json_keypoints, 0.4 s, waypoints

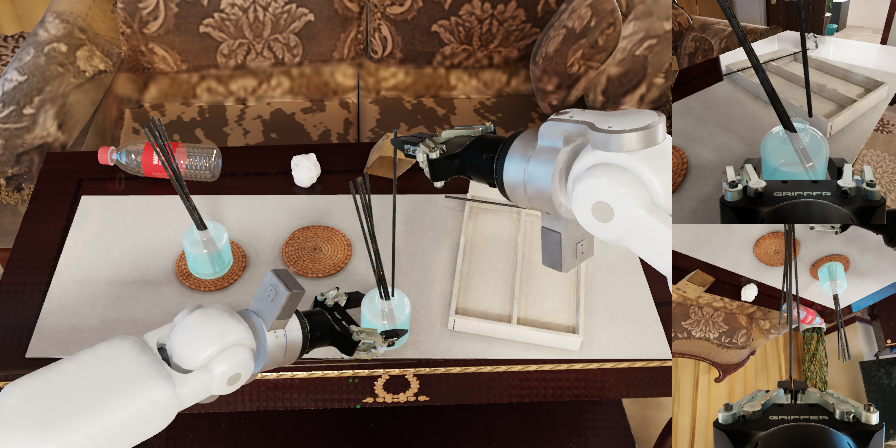R 664 -56 331, 69 59 -41, -62 78 9, 2. L 643 -52 36, 51 -71 -49, -81 -59 0, 68. Camera 8 -3 886, 69 2 -72, 1 -100 -2
{"right": {"points": [580.6, -126.8, 380.5, 670.7, -64.5, 330.2, 656.9, -47.0, 332.2]}, "left": {"points": [581.9, 33.1, 94.7, 607.6, -77.2, 35.6, 678.8, -25.8, 35.8]}}

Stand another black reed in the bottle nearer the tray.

{"right": {"points": [579.1, -120.4, 385.0, 667.6, -55.8, 335.1, 654.8, -40.4, 336.3]}, "left": {"points": [581.4, 33.3, 92.5, 610.8, -73.8, 32.7, 674.0, -28.2, 32.8]}}
